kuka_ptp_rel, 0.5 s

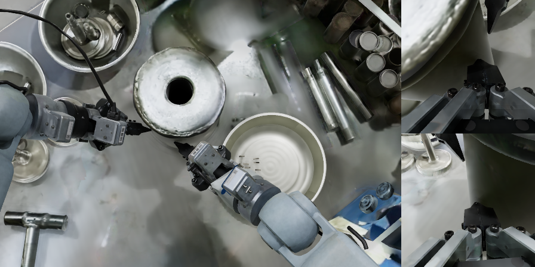R joints -73 64 -3 92 10 -13 -9, 398 -22 125, 61 54 -58, 67 -75 0, 0. L joints 36 -63 11 -64 12 -23 68, 434 30 148, -9 -72 -69, -90 36 -26, 0. Camera 256 -44 1160, 15 -3 -99, -17 -99 0

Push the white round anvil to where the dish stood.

R: PTP_REL {A1 -0.90, A2 -0.03, A3 -1.26, A4 0.40, A5 0.29, A6 -0.42, A7 -1.12}
L: PTP_REL {A1 1.31, A2 2.48, A3 -0.10, A4 -1.19, A5 0.09, A6 -0.25, A7 1.56}
L: GRIP(0.5)
